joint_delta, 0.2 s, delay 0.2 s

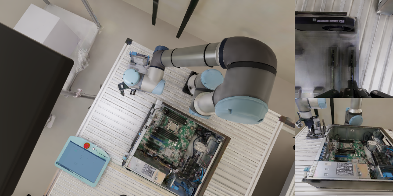R joints 9 -84 135 -140 -89 -4, 189 -369 41, 0 0 -100, 98 20 0, 3. Camera 290 -248 1028, -7 -2 -100, -42 91 1

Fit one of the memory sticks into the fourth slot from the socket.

R499451475572500499497
